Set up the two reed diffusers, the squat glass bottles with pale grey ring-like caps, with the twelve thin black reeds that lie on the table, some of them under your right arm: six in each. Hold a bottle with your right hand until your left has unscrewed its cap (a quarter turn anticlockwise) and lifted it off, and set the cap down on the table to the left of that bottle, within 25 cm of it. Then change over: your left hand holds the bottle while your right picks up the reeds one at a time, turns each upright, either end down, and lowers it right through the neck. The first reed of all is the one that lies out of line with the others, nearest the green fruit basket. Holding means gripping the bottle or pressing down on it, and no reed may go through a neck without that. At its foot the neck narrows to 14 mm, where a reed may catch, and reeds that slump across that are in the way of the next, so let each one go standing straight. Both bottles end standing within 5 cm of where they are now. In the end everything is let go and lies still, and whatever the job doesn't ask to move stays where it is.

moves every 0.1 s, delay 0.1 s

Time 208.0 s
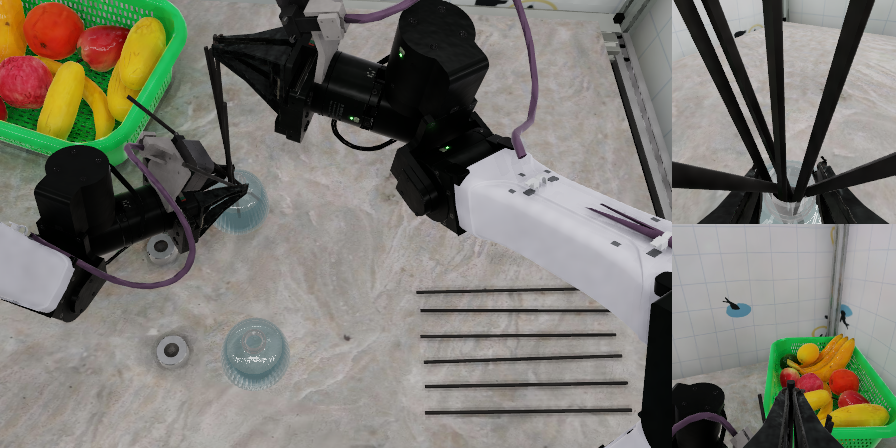C563 R481602343405498532532501595003 L483661340581519555556501417029

R499517504496500496500
R500517504496500496500
R500517504496500496500
R500517504497500496500
R500517504496500496500
R500517504496500496500
R500517504496500496500
R500517504496500496500
R502506500498500497500
R504495496500500498500
R505487493502500499500
R507480490503500500500
R507481491503500500500
R507481491503500500500
R506481492504500501500
R506481492504500501500
R506481492504500501500
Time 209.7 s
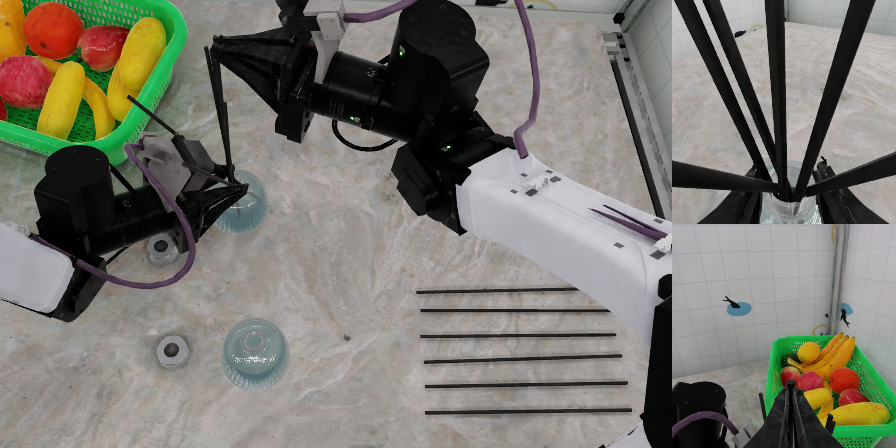C563 R481602342405498532532502595003 L483661340581519555556501417029

R506481492504500501500
R506481492504500501500
R506481492504500501500
R506481492504500501500
R505482492504500501500
R504483493503500502500
R502489496
R501494499
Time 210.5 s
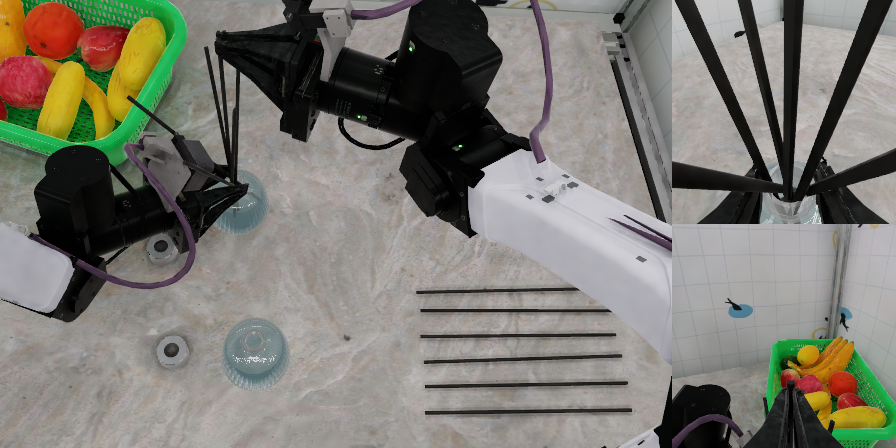C563 R482599340405498532532499595003 L483661340581519555556501417029

R501496500
R501495499
R501495499
R501495499
R501495499
R501495499
R501495499
R501495499
R500495499
R499500501500500501500
R498506503499500500500
R498510505
R497515506497500499500
R497515506
R496518507496500499500
R496521508496500499500
R495523509495500498500
R495525509495500498500
R495526509495500498500
